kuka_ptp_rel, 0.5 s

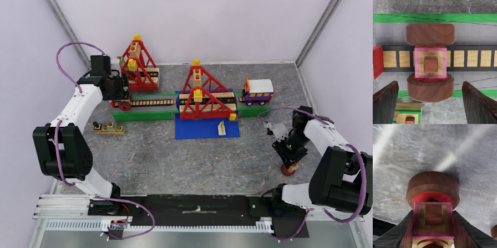R joints -16 81 44 -57 0 -46, 158 -375 46, -6 2 -100, 52 -85 -5, 31. L joints 1 96 78 -33 0 -1, 424 311 149, 62 1 -79, 2 -100 1, 55. Camera -110 4 850, 49 3 -87, 1 -100 -3

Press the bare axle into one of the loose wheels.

R: PTP_REL {A1 -0.44, A2 -0.15, A3 -0.15, A4 -0.03, A5 0.16, A6 -0.43}
R: GRIP(17.2)
L: GRIP(55.0)
